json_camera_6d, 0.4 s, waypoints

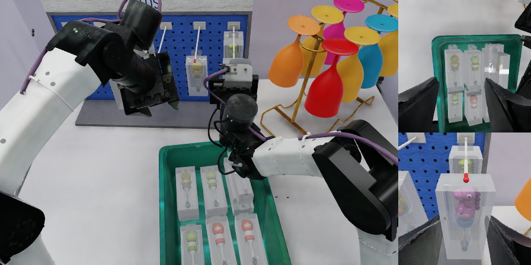R 82 -128 778, 6 -87 50, 100 3 -8, 48. L -81 -55 668, 20 11 97, 95 -26 -17, 59. Camera 751, -4 -65 -76
{"right": {"position": [0.082, -0.128, 0.778], "rotation": [-0.055, -0.499, -0.865, 0.997, 0.026, -0.078], "gripper": 0.048}, "left": {"position": [-0.081, -0.055, 0.668], "rotation": [-0.235, -0.960, 0.152, 0.952, -0.259, -0.165], "gripper": 0.059}}

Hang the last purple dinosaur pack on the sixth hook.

{"right": {"position": [0.083, -0.133, 0.784], "rotation": [-0.056, -0.499, -0.865, 0.996, 0.033, -0.084], "gripper": 0.035}, "left": {"position": [-0.081, -0.055, 0.668], "rotation": [-0.235, -0.960, 0.152, 0.952, -0.259, -0.165], "gripper": 0.058}}
